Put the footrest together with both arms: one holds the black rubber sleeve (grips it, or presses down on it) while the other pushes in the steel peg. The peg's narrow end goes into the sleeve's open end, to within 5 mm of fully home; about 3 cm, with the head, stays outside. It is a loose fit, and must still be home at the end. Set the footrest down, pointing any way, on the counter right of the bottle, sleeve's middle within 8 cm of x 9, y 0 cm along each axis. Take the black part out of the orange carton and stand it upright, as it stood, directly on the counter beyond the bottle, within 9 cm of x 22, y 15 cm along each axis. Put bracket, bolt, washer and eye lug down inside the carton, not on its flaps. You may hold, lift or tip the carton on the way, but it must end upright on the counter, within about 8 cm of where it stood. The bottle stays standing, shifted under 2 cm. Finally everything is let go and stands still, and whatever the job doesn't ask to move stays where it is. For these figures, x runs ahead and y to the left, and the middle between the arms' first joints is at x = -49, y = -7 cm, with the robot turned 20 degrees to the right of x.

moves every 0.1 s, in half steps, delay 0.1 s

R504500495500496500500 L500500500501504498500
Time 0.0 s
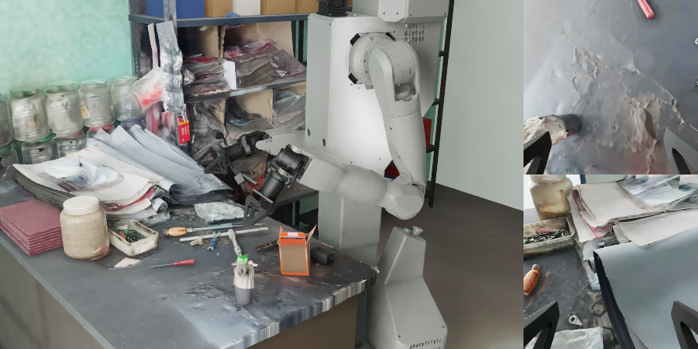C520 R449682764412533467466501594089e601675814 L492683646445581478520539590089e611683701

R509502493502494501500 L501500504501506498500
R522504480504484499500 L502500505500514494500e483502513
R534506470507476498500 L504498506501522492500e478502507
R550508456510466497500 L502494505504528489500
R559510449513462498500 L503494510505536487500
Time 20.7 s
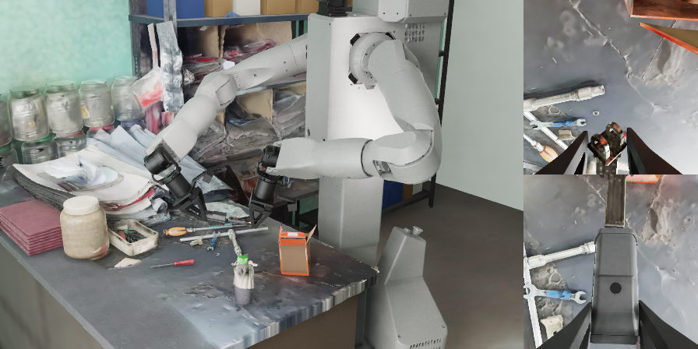C520 R461687669561579498494502400034e466618768 L496692666473596503494502400030e594620597

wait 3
R504500501
R504500501
R506500500
R506500500
R508502501
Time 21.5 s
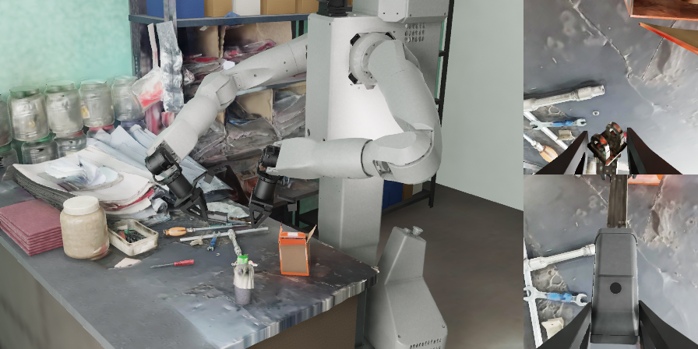C520 R462687669561579499495502400034e466619769 L496692666473596503494502400030e594620597

R511504500
R513504500
R515504499
R513502500
R511502500
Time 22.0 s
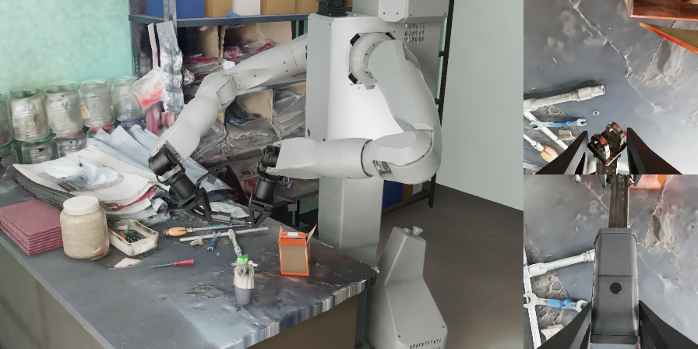C520 R465688669561579499495502400034e466619769 L496692666473596503494502400030e594620597

R509502499
R506502500
R504502499
R504502499
hold
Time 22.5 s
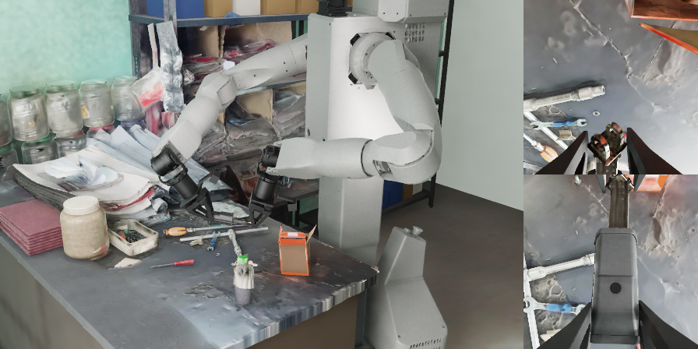C520 R466688669561579499495502400034e466619770 L496692666473596504494502400030e594620597

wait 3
L496500499
L494500498
L489500500
L485498499
L478496501e474490497
L474496501e469488497
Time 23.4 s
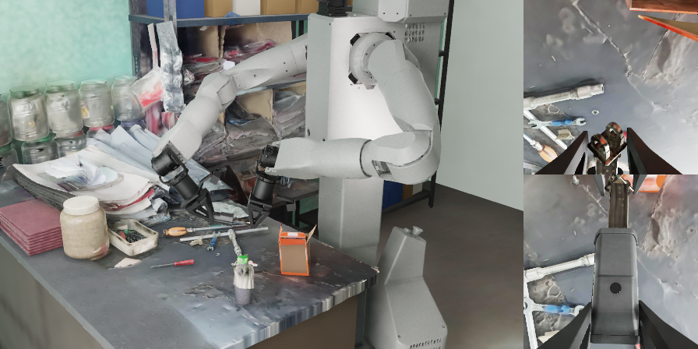C520 R466688669561579498494502400034e466619770 L495692666473596504495502400030e592620597

L464490500
L460490500
L460492500
L462494499
L465494498e462488499
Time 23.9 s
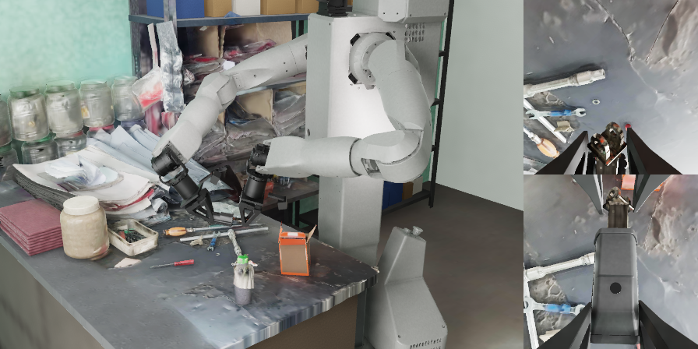C520 R466688669561579498494502400034e466619770 L488691667473596504494503400030e586619597

L467494497e463482497
L468490495
L470490495
L479494494
L481496493
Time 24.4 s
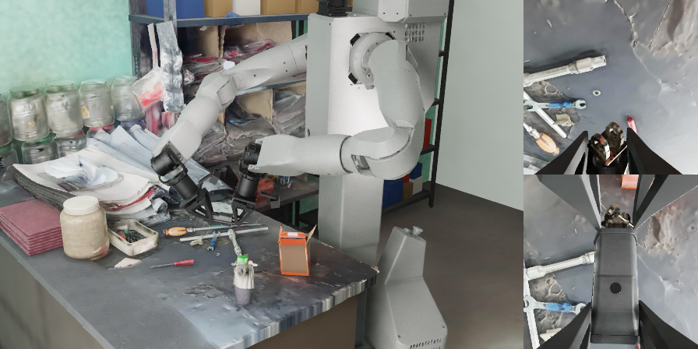C520 R465688669561579498494502400034e466619770 L484691667474596505494503400030e581618597

L486496493e484484496
R503500497 L486494491e487484495
R503498497 L483488489
R503498497 L484492490
R503498497 L486494491
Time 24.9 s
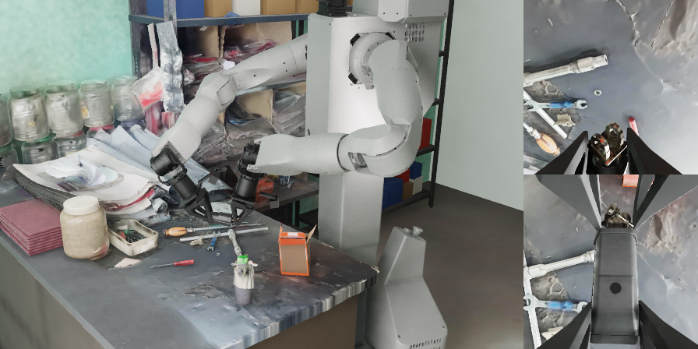C520 R465688670561579498494502400034e466619771 L484691668474597505494503400030e579616597

R503498497 L486494491
R503498497 L486494491
R503498497 L486494491
R503498497 L486494491
R503498497 L488494491
R505500498 L488494491
R505500498 L492496493
R504500499 L492496493
R506500500 L494496494
R506500500 L494496494
R506500500 L494496494
R506500500 L492496493
R506500500 L493496495
R506500500 L493498495
R506500500 L493498495
R506502500 L494496494
R506500500 L494496494
R506500500 L493496495497498501514
R506502500 L493496495497498501514
R506502500 L493498495499498502513
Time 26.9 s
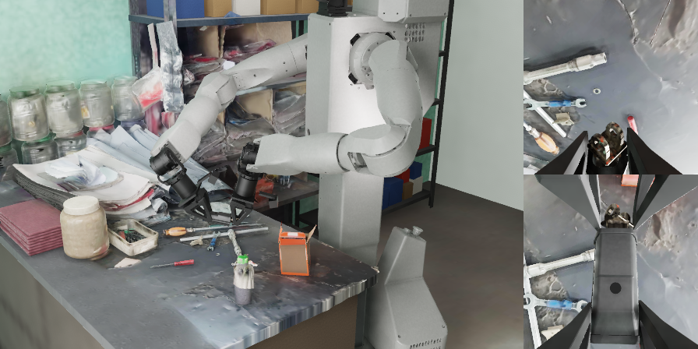C520 R465688669561579498494502400034e466619770 L482690666474596503495502400039e579616597

hold
R504502499
R503502499
R503502499
R505502498
R503502499
L506494502
R503502499 L508486503
R503502499 L519470505
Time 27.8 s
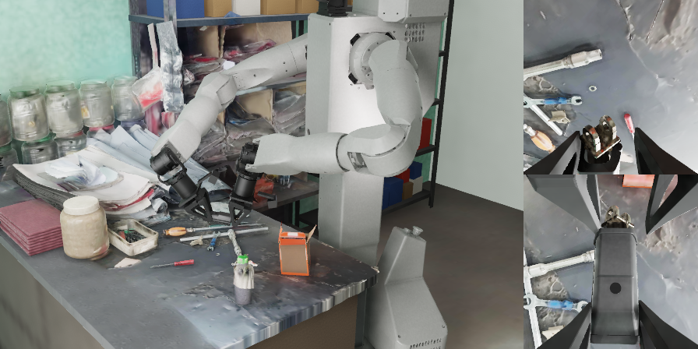C520 R465688670561579498494502400034e466619770 L482690666473596503495502400042e579615596

R503502499 L530456505
L542456502501492496500e519462483
R489498500 L557472508507484488500e518464485
R482498496499506502490 L550484508510476484500
R482498491497508501490 L538492505512468483500
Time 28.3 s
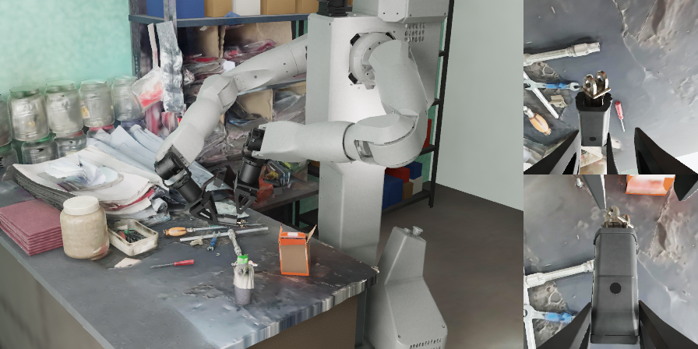C520 R469690670562578500496503400034e467621770 L486678665472596501508503400042e582609594

R485504477496518499490 L540504506516458480505
R489512466497528497490 L542506507518452479505
R491522454496540494490 L544504503519446477505
R496532447496544492490e523546500 L545506499520442475500
R499540438495552492490e530556500 L545506499520440475500
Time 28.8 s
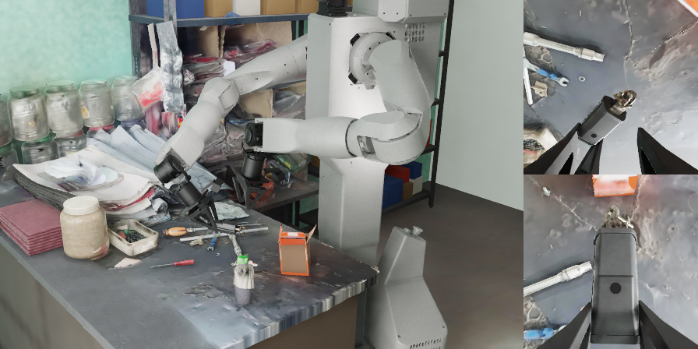C520 R470693660564575483473501404034e470626769 L491675663484599504554512417047e584608593

R501548432495556490490 L546508502520440475500
R502552441497550490490 L546508502520442475505e530512500
R501550449497544490490 L546508502521442476505e534514500
R493556466498530495490 L550514503521440476505
R487564483499518497490 L556518503521438476500
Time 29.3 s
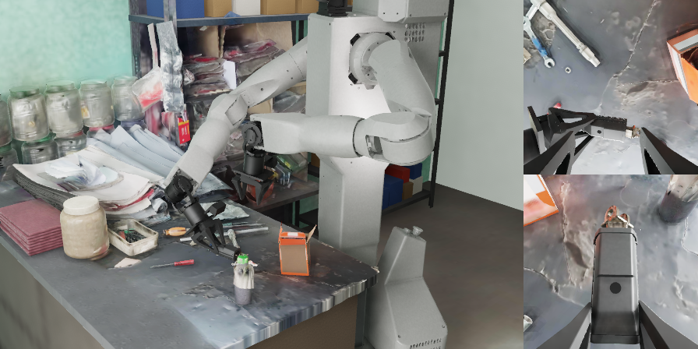C520 R474706646559568457439502421034e477638767 L497672660494599513591511461052e590608593

R479558494499510502490 L551512501519438481500
R479548499499506504490 L545506499517438487500
R480532501 L552510502517438489500
R479520499 L558512504516436491500
R477512498 L560516505515438495500
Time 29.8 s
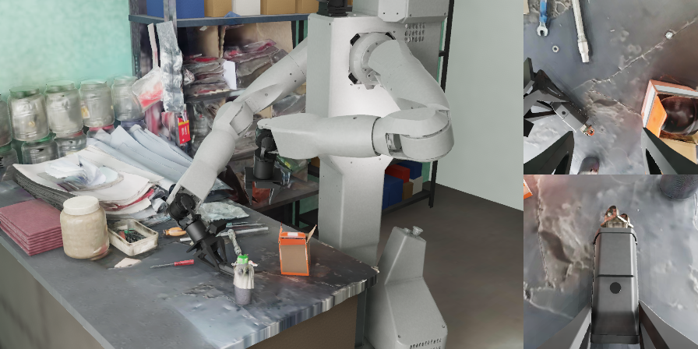C520 R474718646558568455437502422034e482642764 L503671657489597522598506520053e602604592

R477508500 L558516504512442496500
R477506498 L557518506510448497500
R477504500501504504490 L554516509510454497500
R475502499501504504490 L551516512510458497500
R475500499501504504490 L547516511510462497500
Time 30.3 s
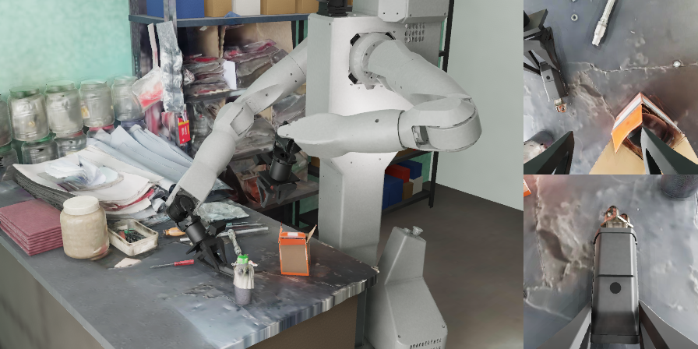C520 R474718645559568456438503422034e483642763 L510671655475595519577507564053e615598592

R475500499500506506490 L545514512510464497500
R475500499498506506490 L544514514510464497500
R475502499498506506490e501504503 L542512513510464497500
R475504504 L542514513510464497500
R477502505 L539512510509460499500
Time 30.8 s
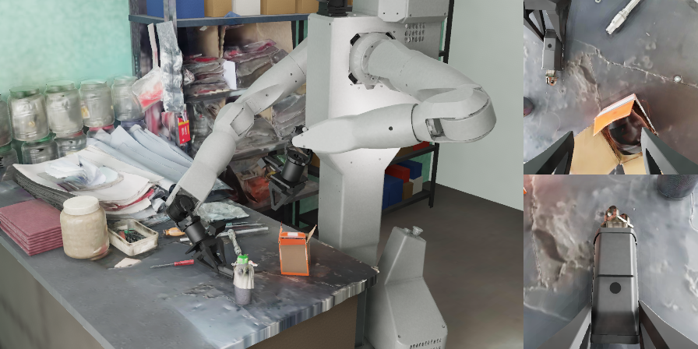C520 R474718645557568454437501422034e483643763 L515672653468594513551506586053e623593592

R479502505 L539510510508458501500
R479502505 L542512513511456500500
R479502505 L543514511511456500500
R479502505 L541530510510462497500
R479502505 L535542510507468498500
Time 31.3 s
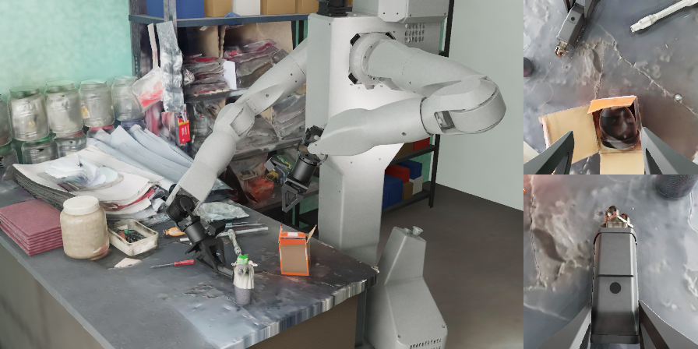C520 R474718645557568454437501422034e483643763 L520672651461592503517504598053e627589593

R482502504 L529552515508478496500
R487500502 L523556519508490496500
R489500502 L517546519508496496500
R492502504 L515538516506496496500
R497502503 L515528518506496496500
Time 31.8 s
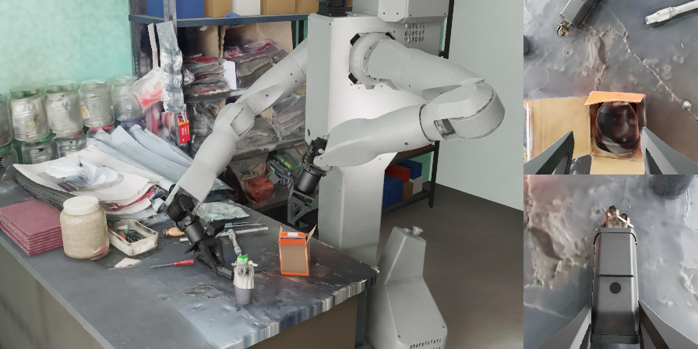C520 R473718644557568454436500423034e483643763 L522681651461592500508503600053e627591593

R497502503 L515524518506498496500
R497502503 L517518517505498498500
R497502503 L516514514505498498500
R497502503 L518512515506498496500
R497500503 L518512515506498496500
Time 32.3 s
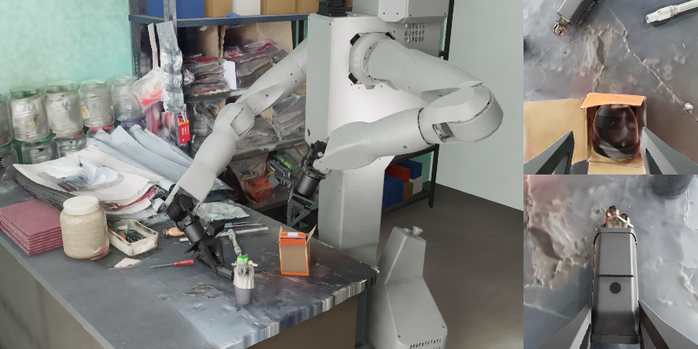C520 R473718644557568454436500423034e483643763 L522682651461592500508503600053e626593593

R497500503 L518512515506496496500
L518512515506498496500
L516512514506498496500
L516510514505498498500
L516510514505498498500
L518512515506498496500
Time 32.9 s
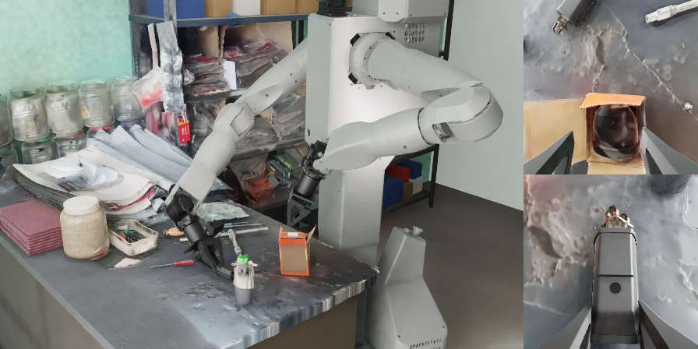C520 R472718645556568453436501423034e483643763 L522682651461592500508503600053e626593593

L517512517506496496500
L517512517506496496500
L518512515506498496500
L518510515506498496500
L518510515506498496500
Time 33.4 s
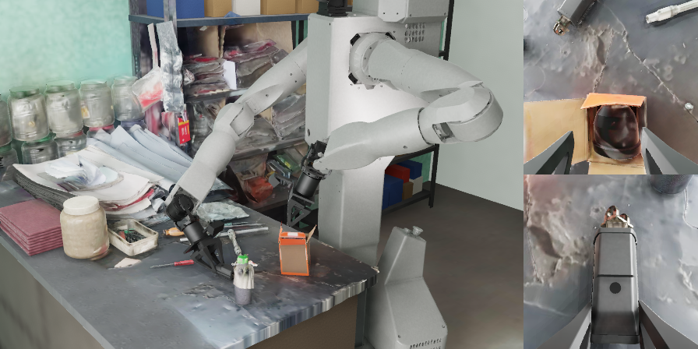C520 R472718645556568453436500423034e483643763 L522683651461592500508503600053e626593593

R500500500500500500521 L519520518506496496500
R500502500500500500521 L521528518506496496500
R500500500500500500519 L525542520508496495500
R503498497 L528550523508496495500
R501492498 L525546524508496495500
R501484498 L525540524508496495500
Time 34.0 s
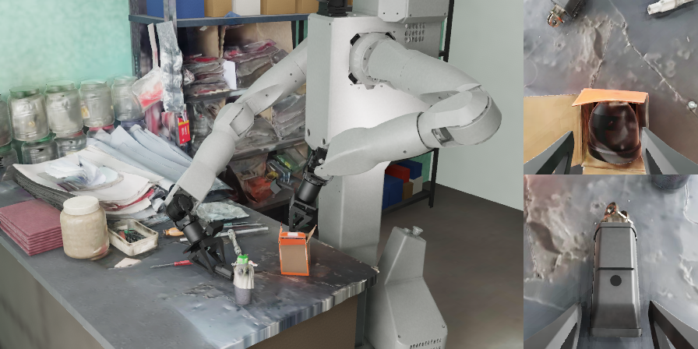C520 R471718645556569454436501423053e482643764 L524689652462593501507502600053e626595593

R492468504 L520528522508496496500
R487454508 L519522518508496496500
R481444517502494505500 L519516518506496496500
R480442525504490512500 L517512517506496496500
R489456530506482519500 L517512517506498496500
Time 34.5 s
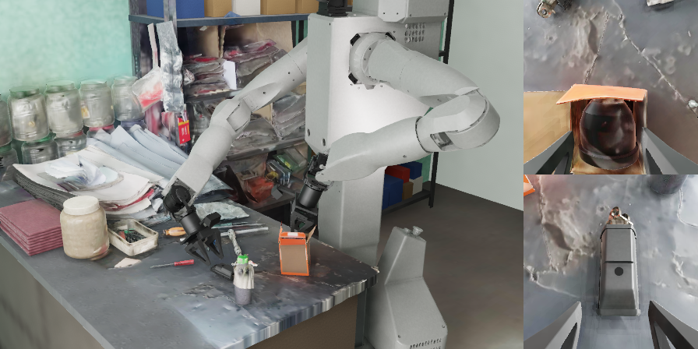C520 R468710649555572457438500422053e478639769 L524692652462593502506501600053e625597593

R498472535509478527500 L517512517505498498500
R503486544513474534492 L517510517505498498500
R507484545514468537492 L519510518506498496500
R507484551517464542490e475466523 L519510518506498496500
R500478553517462547500e479470524 L517510517506496496500
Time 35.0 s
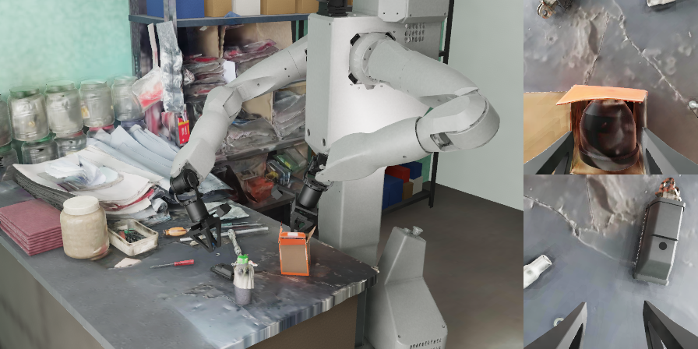C520 R468708662537591479459496409043e470630776 L524692652462593502506501600053e625597593

R508482550516466544494 L518512515506496496500
R512488549515468540500 L517510517505498498500
R509496539514472533495e495494515 L517510517505498498500
R504498531511476529500e506514513 L517510517506498496500
R506516519506484519500 L520510516506498496500
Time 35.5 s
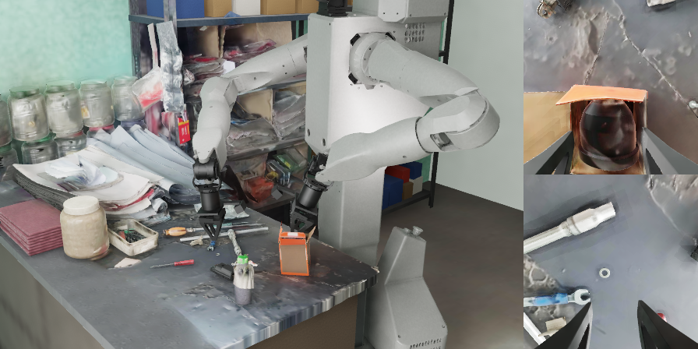C520 R465704672504600496485497401034e467626780 L524692652462593502506501600053e625597593

R521542525507488509500 L517510517506498496500
R519538513505492504500e524544504 L517510517506498496500
R509524499e528550504 L517510517506498496500
R514522497 L518510515505496498500
R518528504 L518510515505496498500
